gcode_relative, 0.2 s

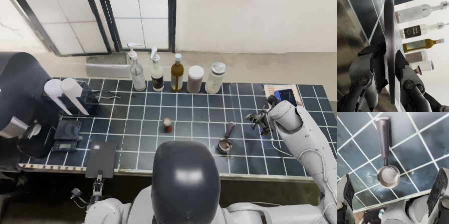R 420 -365 209, 31 8 -95, -54 -80 -25, 96. L 193 391 29, 100 8 -1, 3 -24 97, 7. Camera 16 22 1070, 46 3 -89, 5 -100 -1

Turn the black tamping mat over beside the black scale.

T1 G91 G1 X0.0 Y0.0 Z0.0 A0.0 B0.0 C0.0 S95.6
T2 G91 G1 X3.4 Y8.4 Z12.3 A11.9 B1.3 C-0.7 S0.0
